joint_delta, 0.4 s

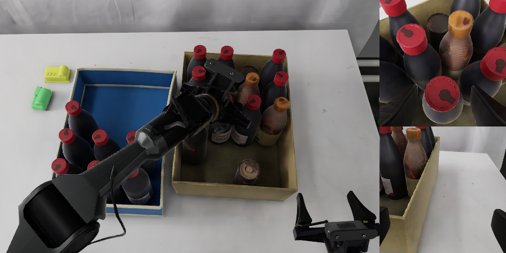R joints 4 2 1 -5 19 4, 180 -294 166, 97 2 -26, 3 -100 2, 100. L joints -45 117 -103 10 39 -17, 404 -95 196, 56 -38 -74, -58 -82 -1, 54. Camera -3 0 865, 46 -2 -89, -2 -100 1

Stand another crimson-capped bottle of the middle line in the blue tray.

R500500500500500500501 L500502498503489495501
